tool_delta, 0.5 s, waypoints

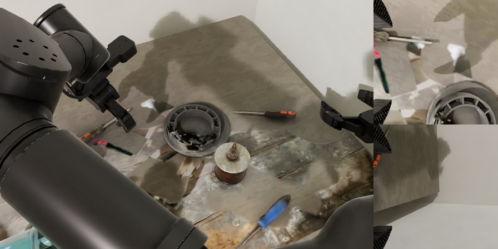R 379 652 600, -33 30 89, 94 1 35, 105. L -183 709 574, 15 97 17, 75 0 -67, 105. Camera 784, 0 79 62, 100 0 0

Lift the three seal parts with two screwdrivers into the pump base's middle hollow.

L430441496499502506499
